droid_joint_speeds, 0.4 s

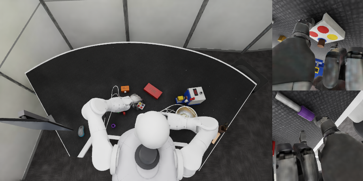R joints 76 -42 -16 114 -129 12 3, 251 16 59, -4 9 -99, -42 -90 -6, 35, tips -53 -75 197, -50 -117 197, -28 -79 95, -8 -80 88, 11 -86 81. L joints 98 -26 -52 82 -77 -24 -4, 432 44 14, -12 -23 -97, 89 -45 -1, 52, tips -54 69 193, -55 135 194, -26 85 90, -5 87 85, 13 92 75. Camera 33 53 1293, 40 2 -92, 6 -100 0

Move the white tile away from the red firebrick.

[0.00, 0.00, 0.00, 0.00, 0.00, 0.00, 0.00, 0.62, 0.000, 0.000, 0.000, 0.000, 0.000, 0.000, 0.000, 0.000, 0.000, 0.000, 0.000, 0.000, 0.000, 0.000, 0.000, 0.16, -0.07, 0.00, 0.16, 0.01, 0.07, -0.03, 0.56, 0.000, 0.000, 0.000, 0.000, 0.000, 0.000, 0.000, 0.000, 0.000, 0.000, 0.000, 0.000, 0.000, 0.000, 0.000]
